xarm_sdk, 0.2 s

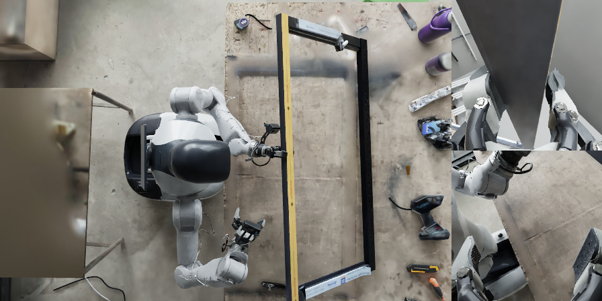R 272 -233 450, 31 83 -46, 89 -43 -18, 110. L 430 13 431, 81 -13 58, -59 -3 81, 45. Camera 202 8 1964, -2 1 -100, 100 0 -2
right.set_servo_cartesian([271.8, -232.7, 450.1, -158.6, -60.5, 45.3])
right.set_gripper_position(776)
left.set_servo_cartesian([430.5, 12.9, 431.3, 54.4, -5.6, 85.1])
left.set_gripper_position(317)

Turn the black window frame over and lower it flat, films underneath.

right.set_servo_cartesian([273.1, -293.3, 442.2, -164.2, -66.3, 38.5])
right.set_gripper_position(781)
left.set_servo_cartesian([443.7, 22.8, 501.6, 54.3, -4.3, 85.6])
left.set_gripper_position(0)
